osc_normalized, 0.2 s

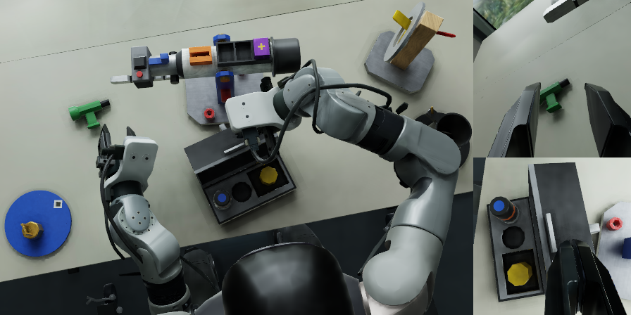R 279 -10 111, -4 62 -79, 100 6 0, 0. L 330 185 98, 95 4 -32, -15 -83 -53, 34. Camera 77 42 933, 20 -4 -98, -21 -98 0

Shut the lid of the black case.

[0.000, 0.000, 0.000, 0.000, 0.000, 0.000, 1.00, 0.001, 0.036, -0.059, -0.107, 0.011, 0.051, 0.16]
